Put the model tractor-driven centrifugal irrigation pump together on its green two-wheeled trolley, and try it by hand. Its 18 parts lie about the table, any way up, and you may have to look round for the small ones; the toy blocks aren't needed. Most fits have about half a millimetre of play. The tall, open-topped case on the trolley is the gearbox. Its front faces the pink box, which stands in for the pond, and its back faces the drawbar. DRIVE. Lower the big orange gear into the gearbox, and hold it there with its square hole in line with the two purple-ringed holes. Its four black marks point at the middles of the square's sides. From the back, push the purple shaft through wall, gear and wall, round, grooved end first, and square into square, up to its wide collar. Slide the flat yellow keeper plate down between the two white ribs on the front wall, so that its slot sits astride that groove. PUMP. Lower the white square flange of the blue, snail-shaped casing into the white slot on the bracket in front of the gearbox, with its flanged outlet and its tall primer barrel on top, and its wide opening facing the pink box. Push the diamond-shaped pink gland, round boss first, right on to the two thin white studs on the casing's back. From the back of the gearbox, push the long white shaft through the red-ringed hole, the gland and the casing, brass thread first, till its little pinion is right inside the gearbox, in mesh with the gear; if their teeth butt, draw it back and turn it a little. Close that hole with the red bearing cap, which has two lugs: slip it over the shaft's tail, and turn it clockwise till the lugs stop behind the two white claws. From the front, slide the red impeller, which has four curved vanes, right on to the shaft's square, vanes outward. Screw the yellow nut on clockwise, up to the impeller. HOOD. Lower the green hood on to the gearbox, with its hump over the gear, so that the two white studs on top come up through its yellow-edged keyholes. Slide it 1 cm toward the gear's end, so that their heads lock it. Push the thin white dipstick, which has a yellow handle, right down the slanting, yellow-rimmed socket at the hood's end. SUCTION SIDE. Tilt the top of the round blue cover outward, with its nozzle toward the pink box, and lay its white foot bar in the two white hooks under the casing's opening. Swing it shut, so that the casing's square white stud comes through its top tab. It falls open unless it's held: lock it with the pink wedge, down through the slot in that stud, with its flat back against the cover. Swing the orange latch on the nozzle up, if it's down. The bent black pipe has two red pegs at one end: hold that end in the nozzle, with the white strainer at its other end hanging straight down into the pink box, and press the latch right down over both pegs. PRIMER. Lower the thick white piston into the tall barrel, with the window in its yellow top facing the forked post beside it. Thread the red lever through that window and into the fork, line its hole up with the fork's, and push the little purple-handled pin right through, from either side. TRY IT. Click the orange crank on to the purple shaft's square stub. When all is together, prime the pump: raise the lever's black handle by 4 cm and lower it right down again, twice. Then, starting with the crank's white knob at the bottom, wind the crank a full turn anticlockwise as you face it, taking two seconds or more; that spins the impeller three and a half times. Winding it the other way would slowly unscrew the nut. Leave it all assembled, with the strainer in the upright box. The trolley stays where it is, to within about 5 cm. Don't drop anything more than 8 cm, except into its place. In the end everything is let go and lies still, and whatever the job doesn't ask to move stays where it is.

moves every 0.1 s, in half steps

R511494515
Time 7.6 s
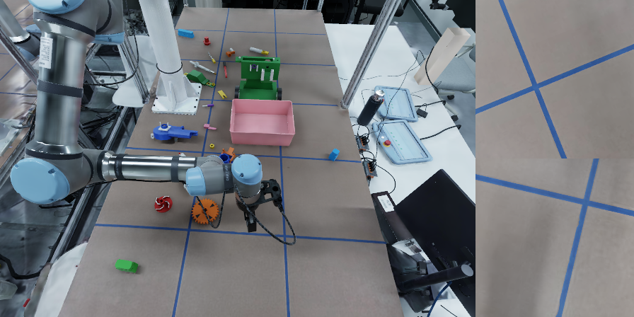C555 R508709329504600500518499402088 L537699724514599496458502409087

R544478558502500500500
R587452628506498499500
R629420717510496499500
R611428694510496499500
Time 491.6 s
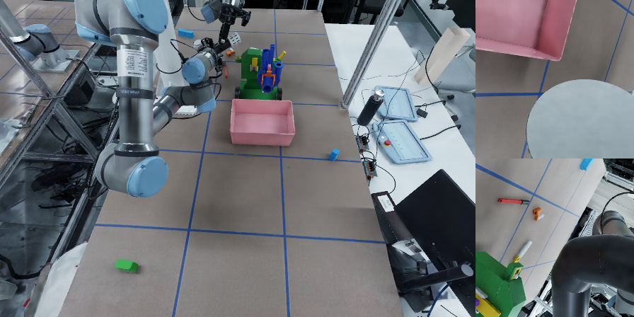C555 R475653499520531593455419537048 L475658509479566428526432431037

L400422608461440532490
L399388622456436540490
L410364627452438547490
L427358620454446547490
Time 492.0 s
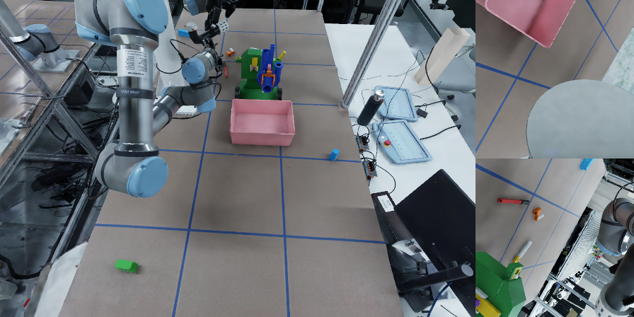C555 R475653499520531593455419537048 L463647523491550414551428453037

L449378597463458538490
L468414567474472527490
L482448540486484517490
L492474521493492509490
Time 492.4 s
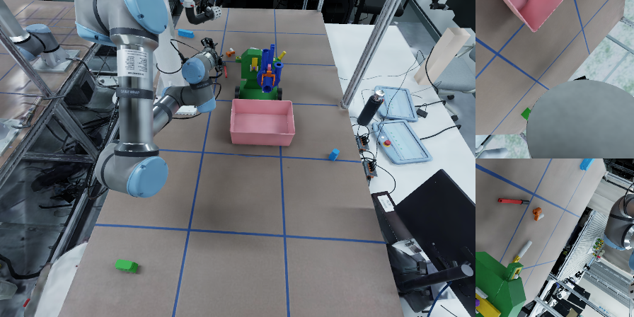C555 R475653499520531593455419537048 L458635532498538407565430470037

L495488511496496504490
L498496504
hold
hold
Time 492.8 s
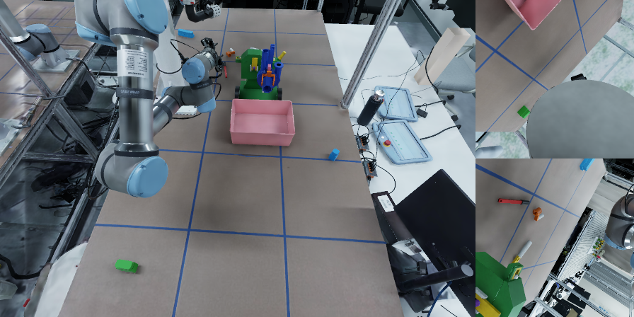C555 R475653499520531593455419537048 L458634533499536407567431472037

hold
L513504491498496500490
L553512471492486503490
L609522441482472506490
L671528417471456509490
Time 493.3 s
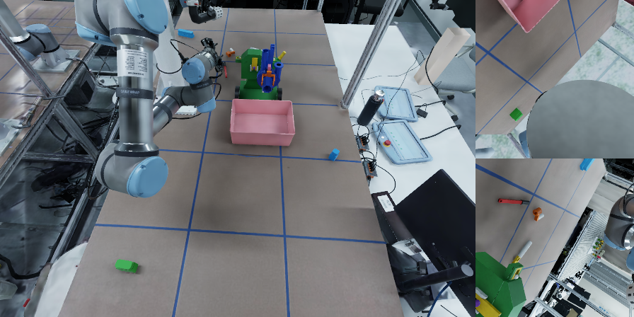C555 R475653499520531593455419537048 L463635530503533406569431478037

L724526406461446512490
L688520426467456509490
L706512432461454512490
L708504446457456512490
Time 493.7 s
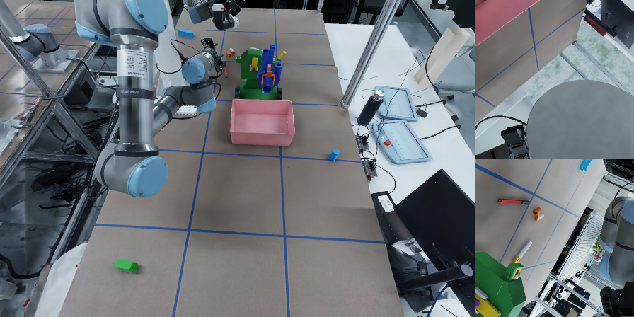C555 R475653499520531593455419537048 L487638520521520404574433503037

L703498456455458512490
L672494469461464510490
L621494482473476507490
L573494491484486504490
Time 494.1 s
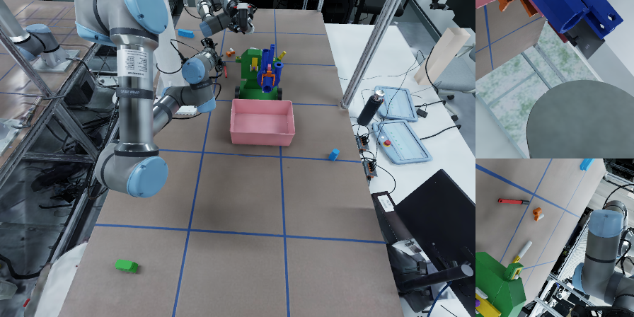C555 R475653499520531593455419537048 L507638515535506407575439525037

L540496496492492501490
L522498498
L512498499
L508498499
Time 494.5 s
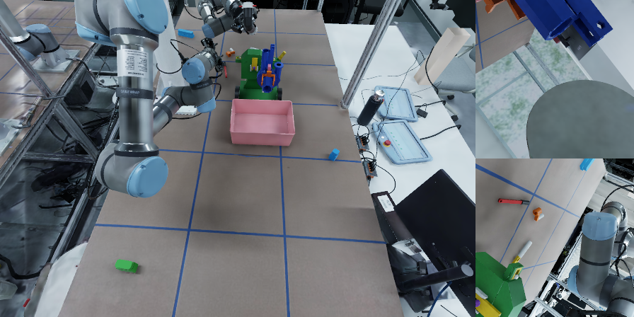C555 R475653499520531593455419537048 L511638515537503407575440528037

L506498497
hold
hold
hold
